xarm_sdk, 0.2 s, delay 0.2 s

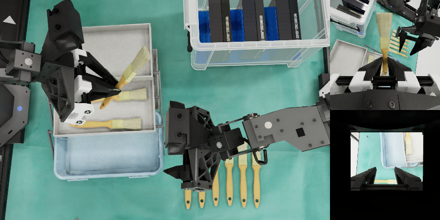R -127 9 168, -16 68 -72, 97 -1 -23, 47. L -9 105 272, -1 -76 -66, -91 -26 32, 12. Camera -150 0 799, 18 3 -98, 1 -100 -2
right.set_servo_cartesian([-126.6, 9.2, 168.3, -162.2, -41.2, 77.2])
right.set_gripper_position(626)
left.set_servo_cartesian([-8.6, 104.6, 272.1, 154.2, -43.3, -55.4])
left.set_gripper_position(159)

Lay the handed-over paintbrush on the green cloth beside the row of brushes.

right.set_servo_cartesian([-93.4, -20.2, 195.0, -148.4, -46.9, 61.7])
right.set_gripper_position(632)
left.set_servo_cartesian([-5.5, 76.3, 281.2, 138.0, -50.1, -40.7])
left.set_gripper_position(0)
